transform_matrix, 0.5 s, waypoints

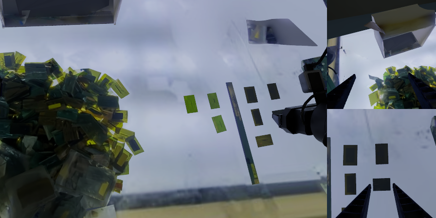R 352 -342 16, 43 3 -90, 6 -100 0, 43. L 445 320 227, 81 -21 -55, -27 -96 -3, 103. Camera 159 193 847, 26 -27 -93, -15 -96 24
right matrix: 0.901 0.063 0.429 0.352 0.054 -0.998 0.031 -0.342 0.430 -0.005 -0.903 0.016; gripper: 0.043
left matrix: 0.520 -0.274 0.809 0.445 -0.178 -0.961 -0.212 0.320 0.835 -0.034 -0.549 0.227; gripper: 0.103

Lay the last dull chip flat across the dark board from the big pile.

right matrix: 0.906 0.072 0.417 0.349 0.062 -0.997 0.038 -0.334 0.418 -0.008 -0.908 0.050; gripper: 0.084
